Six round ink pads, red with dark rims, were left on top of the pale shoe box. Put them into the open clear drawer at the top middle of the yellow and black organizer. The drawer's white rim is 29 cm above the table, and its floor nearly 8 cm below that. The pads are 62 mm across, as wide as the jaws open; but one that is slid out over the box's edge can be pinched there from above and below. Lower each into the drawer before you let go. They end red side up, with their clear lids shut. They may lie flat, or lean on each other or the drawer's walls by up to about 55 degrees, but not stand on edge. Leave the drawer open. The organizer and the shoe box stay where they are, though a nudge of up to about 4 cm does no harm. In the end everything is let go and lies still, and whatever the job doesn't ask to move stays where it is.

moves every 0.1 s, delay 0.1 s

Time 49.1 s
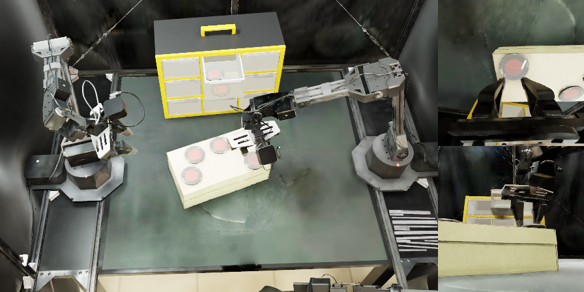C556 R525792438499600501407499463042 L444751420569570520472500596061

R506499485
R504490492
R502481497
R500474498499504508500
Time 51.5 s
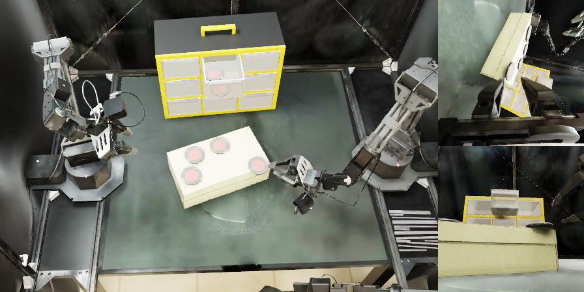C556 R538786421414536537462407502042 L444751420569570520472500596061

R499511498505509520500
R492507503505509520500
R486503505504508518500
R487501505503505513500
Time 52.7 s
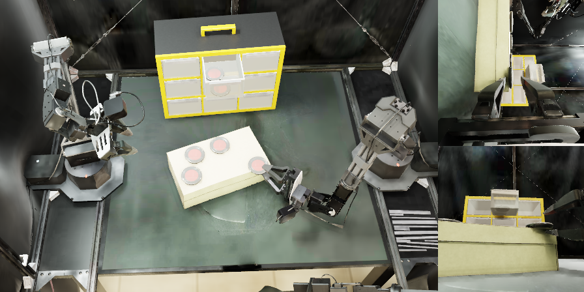C556 R532790423415499553500400499042 L444751420569570520472500596061

R497499503
R498500502
R498499502
R498500503
R498500502
R498499502
R498500502
R499500502
R498499502
R498500502
R498500503
R499500503
R499500502
R498499502
R498500502
R499500502
R498499502
R498500502
R498500502
R499503503500501501460
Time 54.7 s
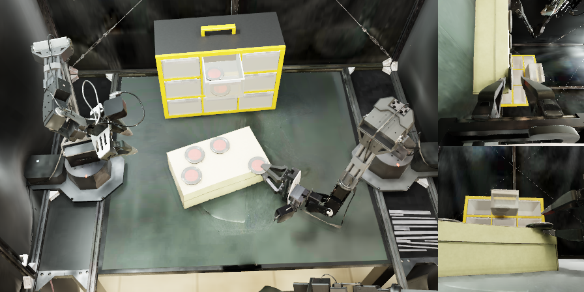C556 R531790424415498553501400499042 L444751420569570520472500596061

R500505504500501501460
R500504504500501501473
R500502503500501502490
R500501503500500502490
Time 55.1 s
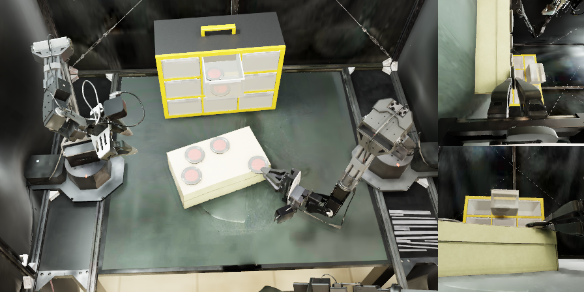C556 R531791424415498553501400499011 L444751420569570520472500596061

R499500503501500501490
R500488501
R501476499
R497458504500499496490
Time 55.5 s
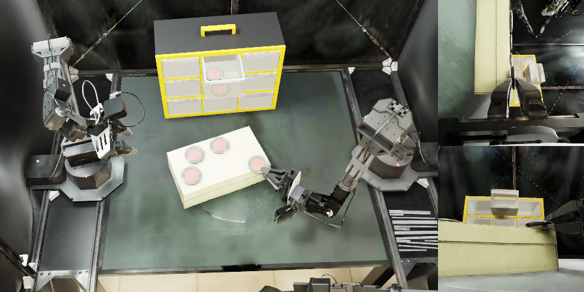C556 R531789424415498553501400498011 L444751420569570520472500596061

R493447509499497493490
R485444519498495490490
R480447528498494487490
R477449533498494485490
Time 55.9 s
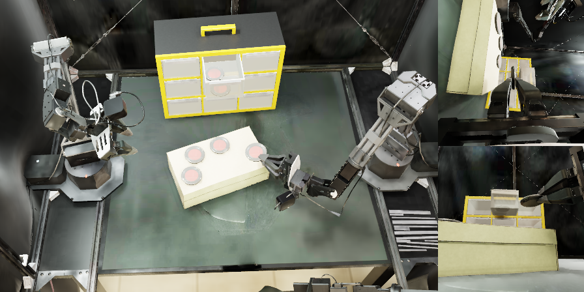C556 R527773426413508549489401498011 L444751420569570520472500596061

R475450533497494485490
R473447531496493486490
R473447530496493487490
R473444530495494488490
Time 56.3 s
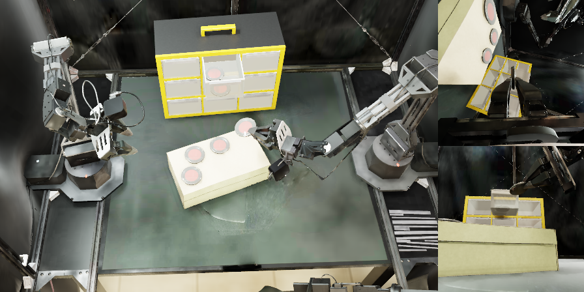C556 R520757437414528542467406496011 L444751420569570520472500596061

R474444529495494488490
R476445532494495489490
R477446534494495489490
R481456536494496491490
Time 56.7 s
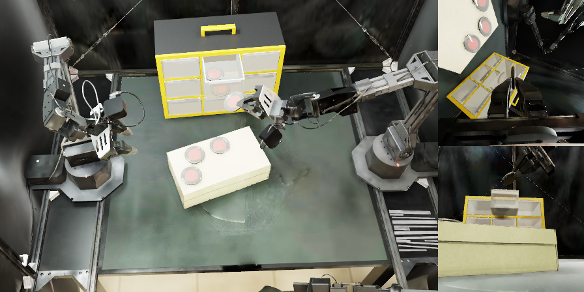C556 R511738450419548533447415492011 L444751420569570520472500596061

R483468535494497492490
R485477534495498492490
R486484536495498492490
R488490537496498493490
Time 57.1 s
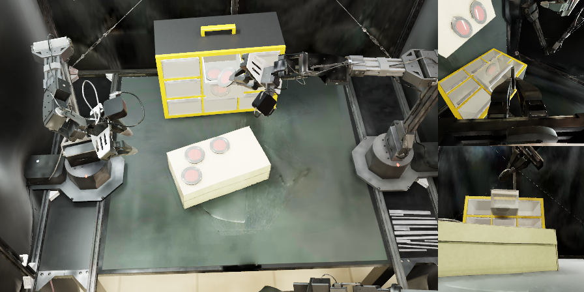C556 R507729461424559527437422492011 L444751420569570520472500596061

R489494535497499495490
R491495528498499496490
R493497524498499497490
R493498520
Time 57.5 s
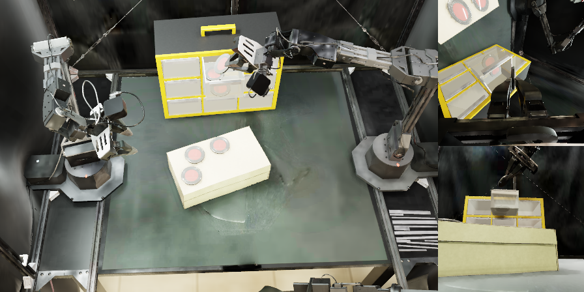C556 R505729471428564524432427492011 L444751420569570520472500596061

R494498518499500499490
R495497516499500499490
R495497514
R495497512499500499490
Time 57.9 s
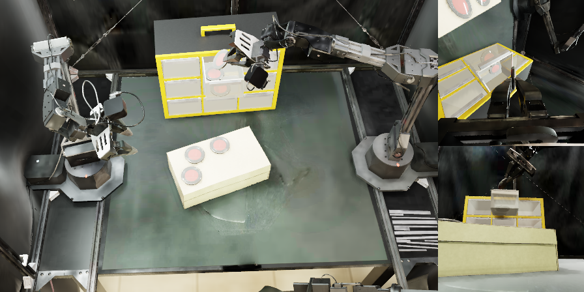C556 R504730475429567523430429492011 L444751420569570520472500596061

R496496512
R497497513
R497497512500500500490
R496496509
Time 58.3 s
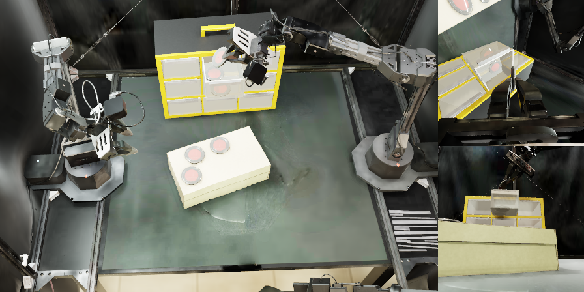C556 R503730478430568522429430492011 L444751420569570520472500596061

R497496506
R497497504
R497495504
R497496503
R497495504
R497495503
R498496505
R497497504
R497496504
R497496503
R497496504
R498497504
R497496503
R498496504
R498496503
R497496504
R496502504500500499490
R495508504500500496490
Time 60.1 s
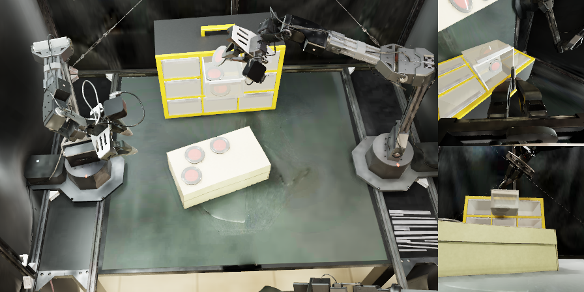C556 R503730479431569522428431492011 L444751420569570520472500596061

R495516503500500492490
R494519502500500491490
R493522501501500490490
R491523501501499490490
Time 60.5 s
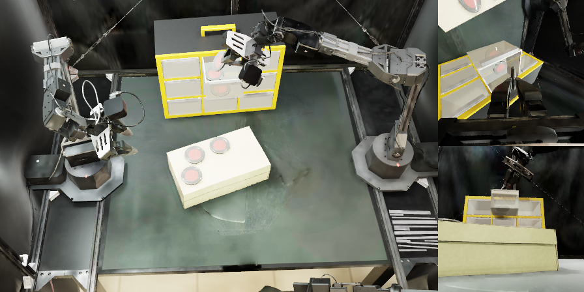C556 R502737480439576522421439492011 L444751420569570520472500596061

R491521506501499491490
R491517510501499494490
R493510511501500497490
R495506514
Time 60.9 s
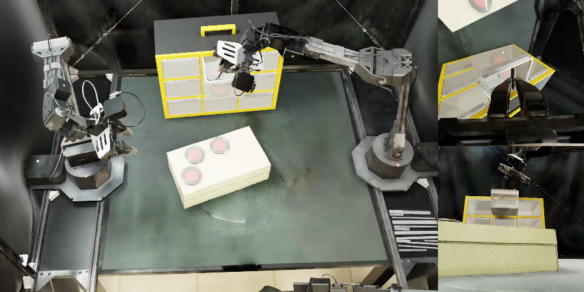C556 R500745480448582521415448490011 L444751420569570520472500596061

R496503516502501500490
R496500515
R495499514
R496498510
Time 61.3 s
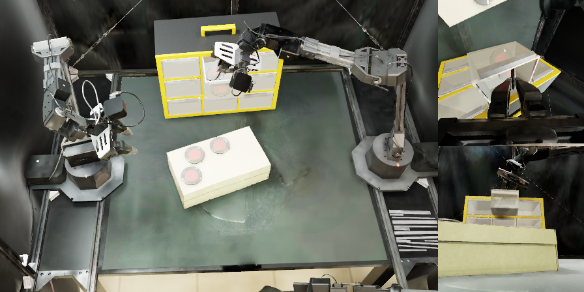C556 R499748484449583523414450490011 L444751420569570520472500596061

R496497511
R496495511
R496496513
R497495512
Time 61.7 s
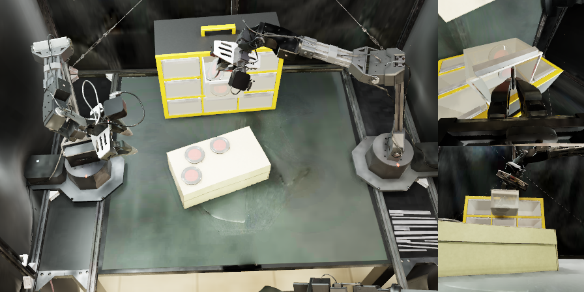C556 R499749486449583523414450490011 L444751420569570520472500596061

R498494509
R498495506
R497495504
R498494503
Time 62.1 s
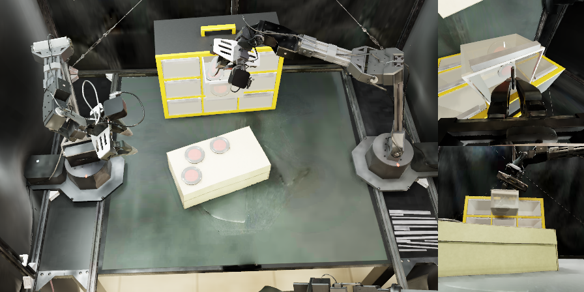C556 R498749487449583523414450490011 L444751420569570520472500596061

R497495503
R498495504
R498494505
R498496505
R498494504
R498495504
R498496503
R498495505
R498495504
R498495505
R498495504
R498494504
R498494503
R498495503501501501514
R498495505501501501513
R498495504501501501511
R498495504
R498497503
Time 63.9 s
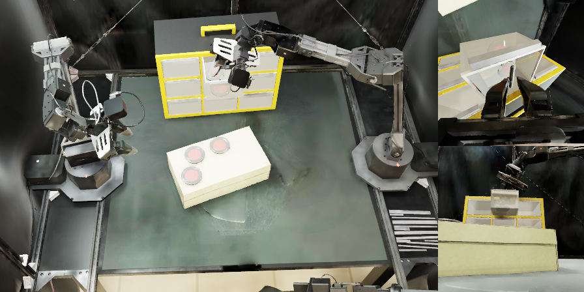C556 R499749488450583524414451490023 L444751420569570520472500596061

R498496502
R497495503
R501490500
R505482498
R510470491
R514457485500499502500
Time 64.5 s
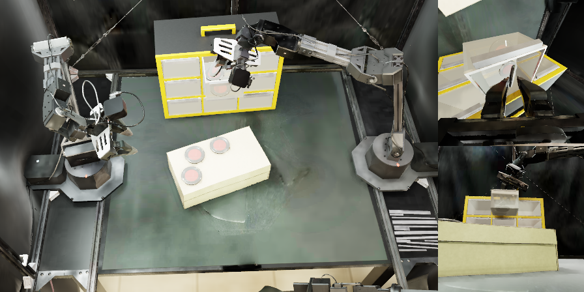C556 R500748487452584524412453491024 L444751420569570520472500596061

R512456474501497500500
R509462466501496497500
R506471462501496496500
R504482460501496494500
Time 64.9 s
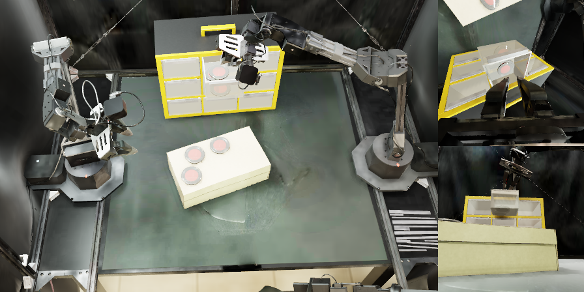C556 R504737479454586523411456487024 L444751420569570520472500596061

R500496460501495492500
R498502460501495491500
R496513467501494490500
R493524473501494490500
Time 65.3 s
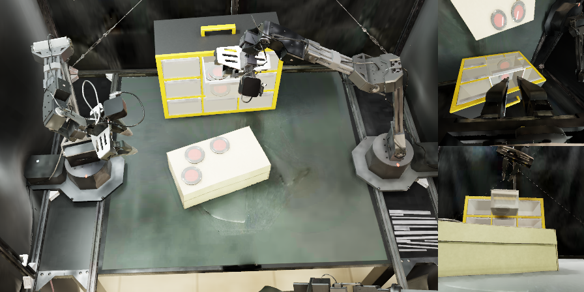C556 R505736464462590521408465481024 L444751420569570520472500596061

R492531480501494490500
R491534485501494490500
R490537489501494490500
R489538492501494490500
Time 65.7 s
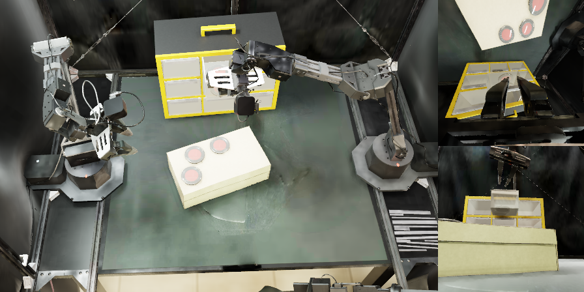C556 R503747457473594520406478474024 L444751420569570520472500596061

R493522496500496495500
R493522497500496495500
R492528498500496494500
R491537497500495492500
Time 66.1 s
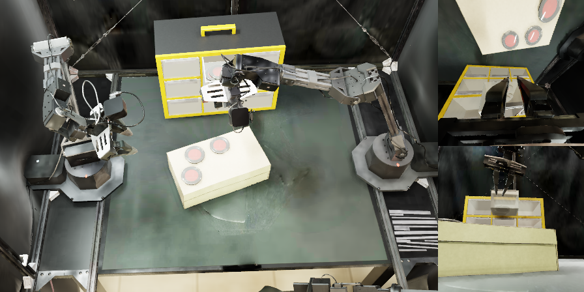C556 R501758455481596520406487469024 L444751420569570520472500596061

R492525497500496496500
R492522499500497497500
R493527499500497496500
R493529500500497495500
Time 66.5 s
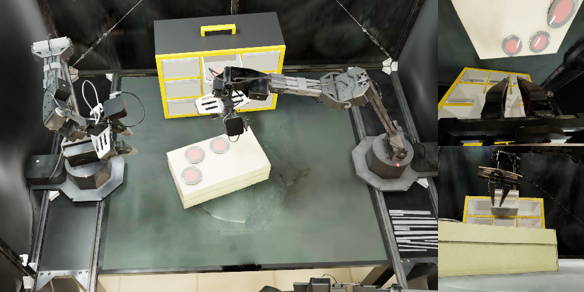C556 R499770455488597519406495466024 L444751420569570520472500596061

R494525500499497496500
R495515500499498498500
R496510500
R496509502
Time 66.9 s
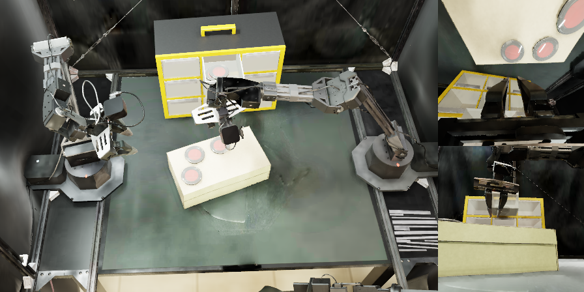C556 R497778454491598519407498464024 L444751420569570520472500596061

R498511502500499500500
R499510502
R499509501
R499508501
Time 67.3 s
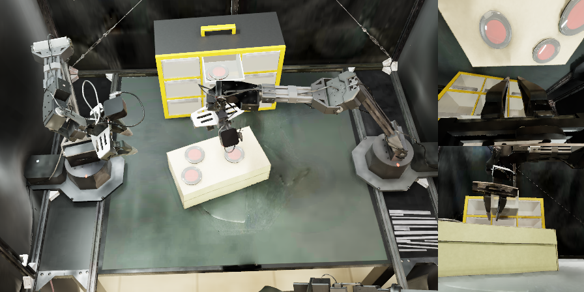C556 R497781454491598518407498463024 L444751420569570520472500596061

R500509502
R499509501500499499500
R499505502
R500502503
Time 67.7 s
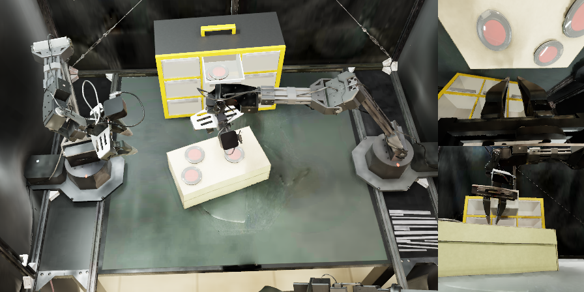C556 R496784454491598518407499463024 L444751420569570520472500596061

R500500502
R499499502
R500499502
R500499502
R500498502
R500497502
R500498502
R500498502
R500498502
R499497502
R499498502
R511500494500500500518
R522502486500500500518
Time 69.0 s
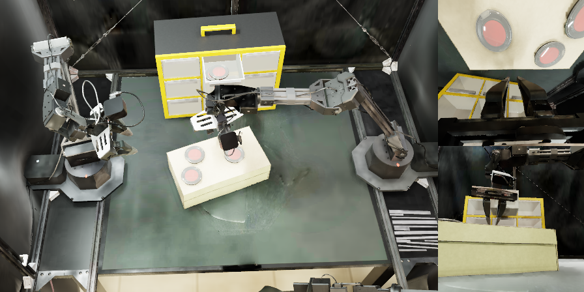C556 R498786454493598519407501463032 L444751420569570520472500596061

R528496479500500502510
R530491475500499503500
R519502484
R508516494
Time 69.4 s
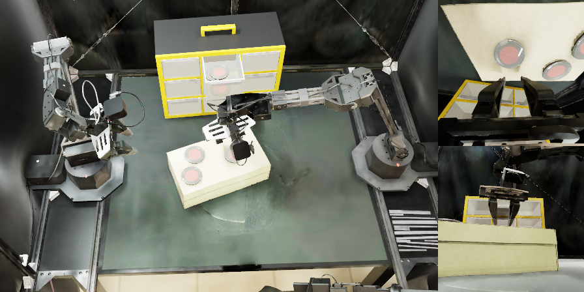C556 R506788447493598519407501463042 L444751420569570520472500596061

R503513497
R503504496
R506497484495500499500
R511498474490499496500
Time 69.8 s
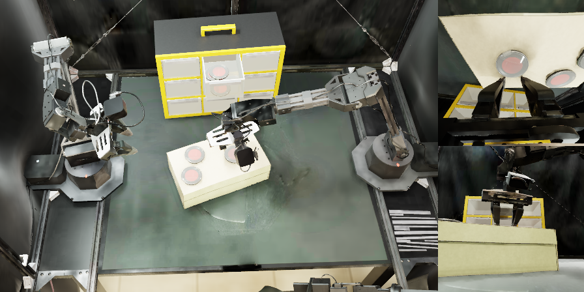C556 R508792446492598518407499463042 L444751420569570520472500596061

R515498465485499494500
R517499460483499494500
R514498463488499496500
R512498468493498498500
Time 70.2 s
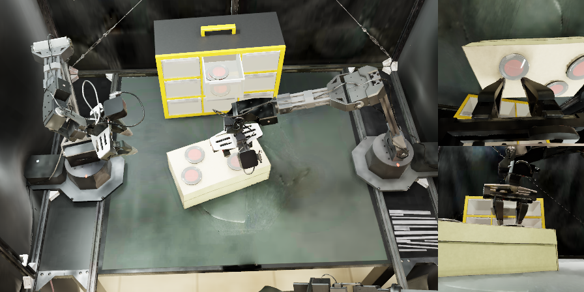C556 R512792437498600504407499464042 L444751420569570520472500596061

R509498477497498499500
R507498483
R504489491
R502479495
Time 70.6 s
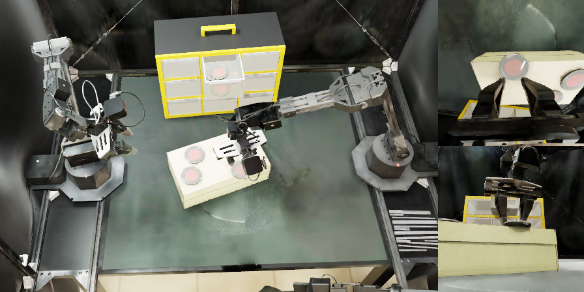C556 R515792430500600501407500463042 L444751420569570520472500596061

R500472496499503508500
R498466497500507517500
R500470497501509522500
R503478495502509522500
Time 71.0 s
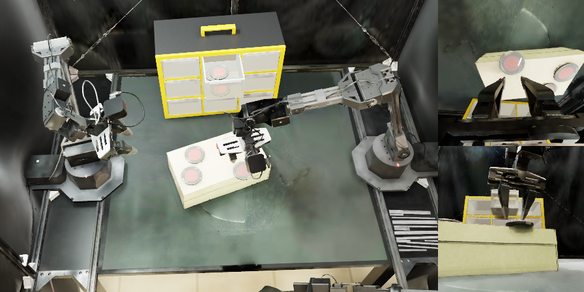C556 R516785429490599501406491468042 L444751420569570520472500596061

R505485493502508522500
R506490492502508522500
R507494492502508522500
R508495491502508522500
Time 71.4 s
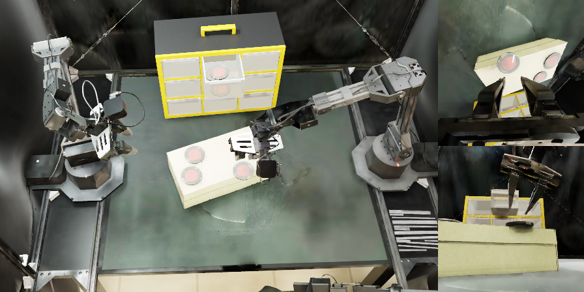C556 R518782427465593507408467479042 L444751420569570520472500596061

R509497490502508522500
R508498490502508522500
R508500489503507521500
R508503489504506521500
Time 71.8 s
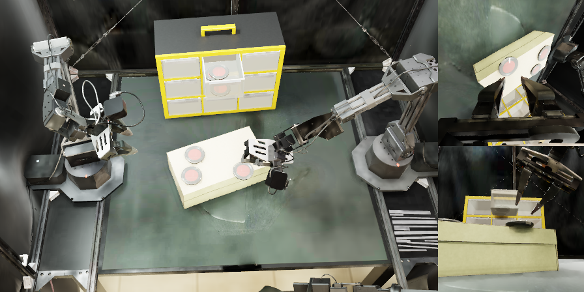C556 R522782423441579516419442492042 L444751420569570520472500596061

R508503489505506521500
R507504489505506521500
R507505490505506521500
R507508491506506520500
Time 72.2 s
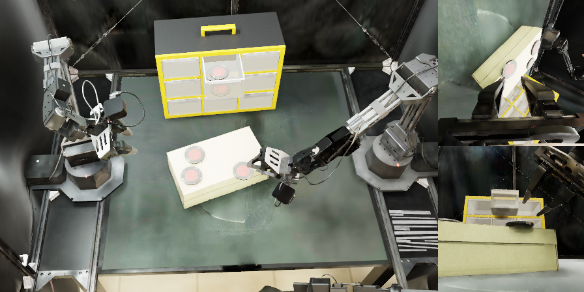C556 R524783420426563525435424499042 L444751420569570520472500596061

R506512492506506520500
R505513491506507520500
R504513493506508520500
R503512493506508520500
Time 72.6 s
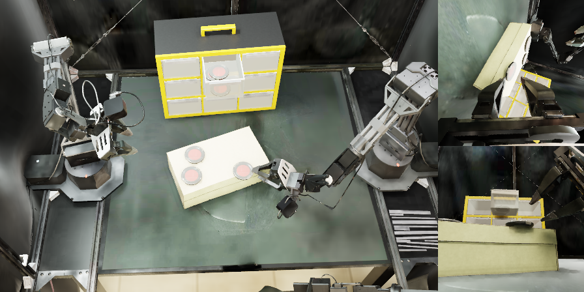C556 R526786417416541534457410502042 L444751420569570520472500596061

R501512497505509520500
R499511498505509520500
R491507504504509520500
R486502505503508518500
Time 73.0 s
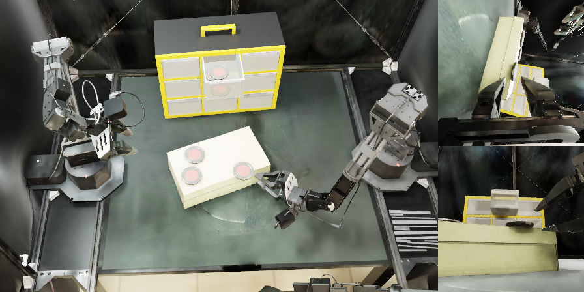C556 R527791416413516546482402500042 L444751420569570520472500596061

R487500506502505513500
R488498507501504510500
R489498508501503507500
R489499508501503506500
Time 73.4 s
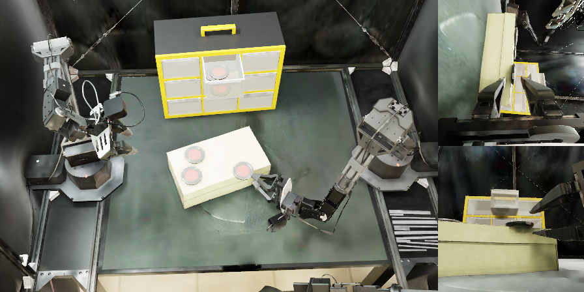C556 R524791417414505550493400499042 L444751420569570520472500596061

R490499508500503506500
R490498508500503506500
R490498506500503505500
R491498506500502505500
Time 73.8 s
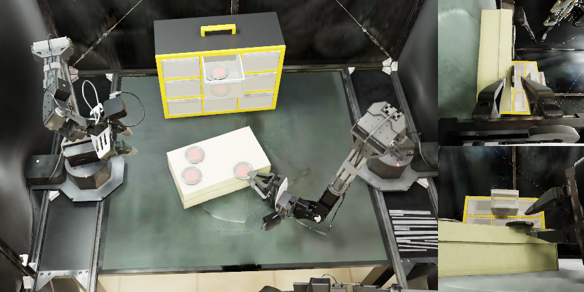C556 R520791419415500552499400499042 L444751420569570520472500596061

R493497504500502504500
R496498504
R497498502
R498498503
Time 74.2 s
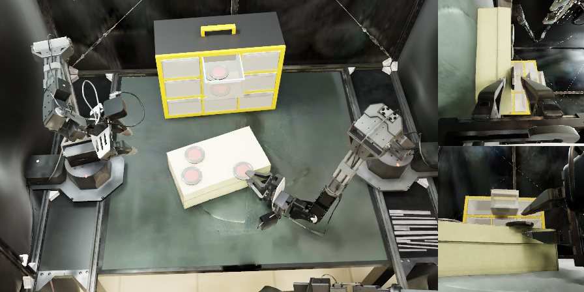C556 R519791419415498553501400499042 L444751420569570520472500596061

R498498503
R498498503
R498499503
R498498502
R498499503
R498499502
R499500502
R499499502
R499500501
R499499502
R498500502
R498499501
R498499502
R499498503500500501460
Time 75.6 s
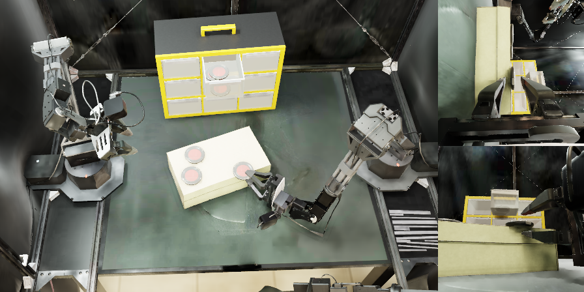C556 R519791419416498554501400498042 L444751420569570520472500596061

R500498503499500501460
R500499502499500501473
R501499502500500501490
R501498502500500501490
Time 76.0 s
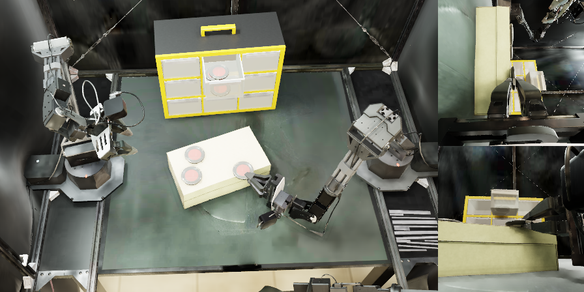C556 R519791420416498553502400499011 L444751420569570520472500596061

R501499502500500500490
R502486499
R503474497
R502454501499498496490
R501442504498495493490
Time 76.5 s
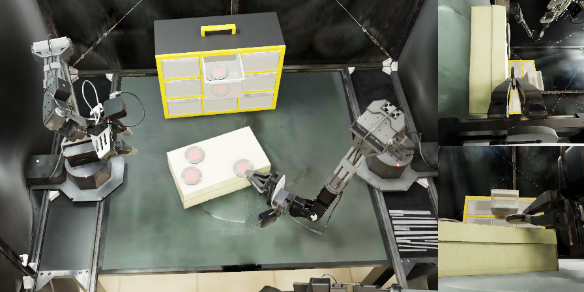C556 R519784420416500554499400498011 L444751420569570520472500596061

R498438512496491489490
R495441521496490487490
R492444530495490485490
R491448532495489483490
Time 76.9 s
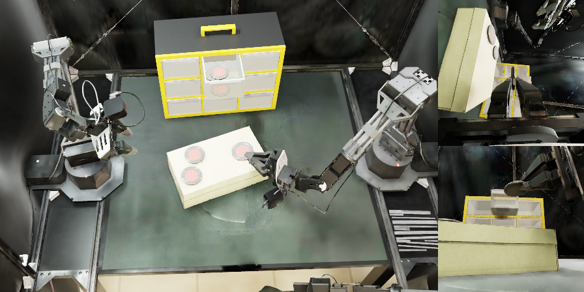C556 R518765423412513545485401500011 L444751420569570520472500596061

R490450532495488483490
R488448532493488485490
R488449533492488486490
R488453531492489488490
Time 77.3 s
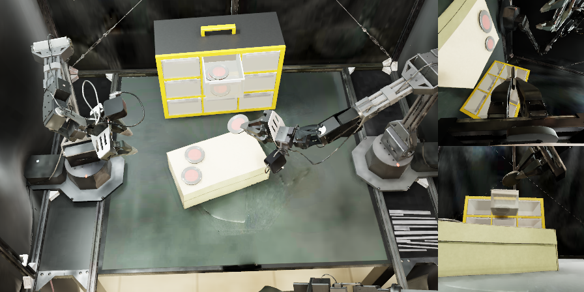C556 R515750436413537533460408497011 L444751420569570520472500596061

R490463522492492494490
R490468521491492494490
R491474514493493496490
R490469525493492495490
